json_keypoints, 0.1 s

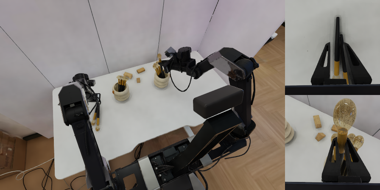R 503 -144 204, 82 43 -39, 49 -87 7, 13. L 481 302 61, 27 -9 -96, -38 -93 -2, 25. Camera -44 193 802, 51 -21 -83, -37 -93 0
{"right": {"points": [405.2, -196.3, 250.7, 495.0, -130.3, 203.3, 511.1, -158.7, 205.6]}, "left": {"points": [449.1, 313.2, 176.6, 472.9, 281.5, 61.1, 489.6, 322.8, 61.9]}}

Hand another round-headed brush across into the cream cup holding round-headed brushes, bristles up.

{"right": {"points": [403.7, -190.4, 219.7, 494.8, -131.4, 167.6, 504.7, -148.7, 169.1]}, "left": {"points": [471.0, 300.7, 154.2, 483.7, 271.6, 36.3, 501.2, 313.7, 36.6]}}
